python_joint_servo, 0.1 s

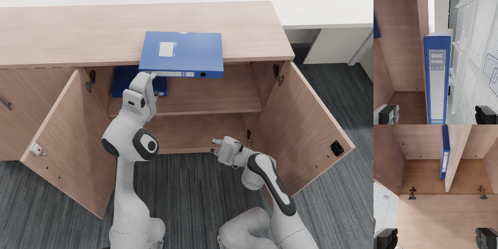R joints 24 -65 -18 -163 82 133 33, 324 -120 555, 42 91 0, 0 0 -100, 78. L joints 4 -42 -13 -112 -53 153 -4, 394 120 908, 89 -45 -1, 1 -1 100, 78. Camera -198 30 1542, 55 -2 -83, -4 -100 0
right.servo_j([0.423, -1.133, -0.323, -2.846, 1.424, 2.323, 0.570])
right.gripper.move(0.078)
left.servo_j([0.071, -0.732, -0.219, -1.949, -0.923, 2.675, -0.067])
left.gripper.move(0.078)

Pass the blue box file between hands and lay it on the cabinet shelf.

right.servo_j([0.422, -1.133, -0.322, -2.846, 1.423, 2.323, 0.571])
left.servo_j([0.073, -0.622, -0.263, -1.874, -0.923, 2.741, -0.063])
